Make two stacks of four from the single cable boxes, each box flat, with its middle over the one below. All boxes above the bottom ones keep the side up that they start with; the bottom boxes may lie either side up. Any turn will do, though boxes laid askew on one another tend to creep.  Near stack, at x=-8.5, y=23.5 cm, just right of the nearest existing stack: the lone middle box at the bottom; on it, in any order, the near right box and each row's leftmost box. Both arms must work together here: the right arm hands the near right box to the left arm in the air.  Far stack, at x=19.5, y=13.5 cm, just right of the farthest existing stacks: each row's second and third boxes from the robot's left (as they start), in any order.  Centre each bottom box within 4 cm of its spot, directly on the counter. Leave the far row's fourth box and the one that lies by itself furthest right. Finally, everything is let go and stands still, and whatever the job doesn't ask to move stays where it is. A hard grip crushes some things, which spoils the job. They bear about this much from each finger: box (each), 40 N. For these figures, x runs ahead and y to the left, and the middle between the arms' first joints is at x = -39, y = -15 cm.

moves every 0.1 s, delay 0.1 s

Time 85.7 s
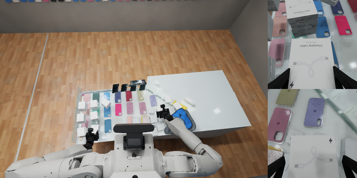C561 R572850376482575564596500527089e634772253 L408833321500562578600500501062e343724236

hold
hold
R500500500500500500495 L500500500500500500528
R500500500500500500495 L500500500500500500528
R500500500500500500492 L500499500500500500517
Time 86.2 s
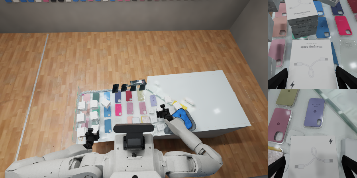C561 R572850376482575564596500527084e634772253 L408833322500562578600500501087e343723236

R500500500500500500492
R500500500500500500492 L500497500
R500500500500500500492 L500494500
R500500500500500500492 L499490500
R500500500500500500492 L499489500
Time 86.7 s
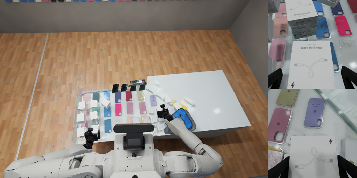C561 R572850376482575564596500527068e634772253 L408831322500562578600500501089e342720239

R500499500500500500492 L499485496
R500498500500500500492 L500482493
R500487500500500500492 L501481489
R500476500500500500495 L500482487
R492470501500500501495 L500484484
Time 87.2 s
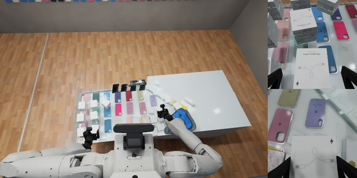C561 R570848376481574564596501527065e634772253 L408823321499561579600500501089e341711246

R492471502500500500506 L499483485
R492483501 L499490491
R496493500 L500497496e500495499
Le500502493
L501499502
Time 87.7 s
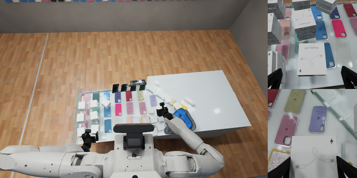C561 R568838377481574564596501527065e636770254 L408818314499563578600500501089e340702253

L500497505
L500499501
hold
hold
hold
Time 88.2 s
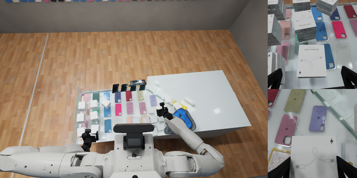C561 R568838376481574564596501527065e636770254 L408817316499562579600500501089e340702252

hold
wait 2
R487499502500498500500
R476498504500496500500
R465496507501495500500
R460494508501495501500
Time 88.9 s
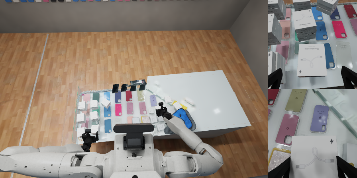C561 R564839377481575563596500530065e634772256 L408818316499562578600500501089e340702252

R458493508501494501500
R471493507501496501500
R472493508501496501500
R467495507501495500500
R461495508501495500500
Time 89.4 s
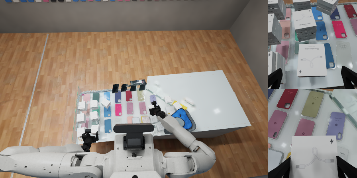C561 R547837379475575561593501538065e627779261 L408818316499562578600500501089e340702252

R469494507501496501500
R470495506500496501500
R467496506500495500500
R463495509501495500500
R470494507501496501500e490504520
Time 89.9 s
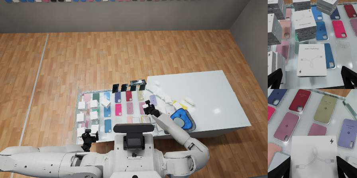C561 R532836381471575559590500545065e620784268 L408818316499562578600500501089e340702252

R469494505501496501500e491502520
R469494508501495500500
R467493512502495500500
R471493509501496501500
R468495504500496501500
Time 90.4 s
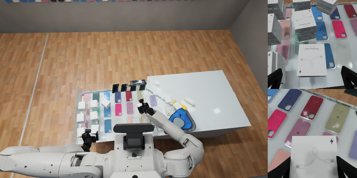C561 R517834384466575557586500551065e613786277 L408818316499562578600500501089e340702252

R466496505500495500500e487501524
R461497506500494500500e485499528
R472491510501496501500
R473488513503497501500
R467495507501496500500
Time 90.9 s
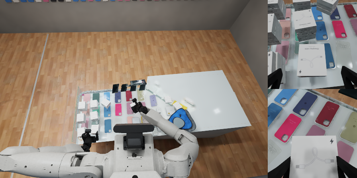C561 R501833385460575554581501558065e605788286 L408818316499562578600500501089e340702252

R462498505500495500500e481499527
R468496504500495501500e489495525
R470490509501495501500
R470489514503496500500
R464494510502495500500
